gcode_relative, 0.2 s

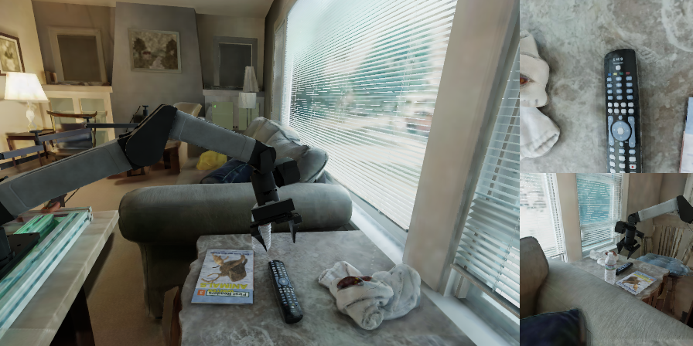R 570 68 130, 22 -36 -91, -95 14 -28, 74. Camera 349 -488 498, 26 92 -28, 96 -26 4

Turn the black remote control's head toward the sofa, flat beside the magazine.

M2
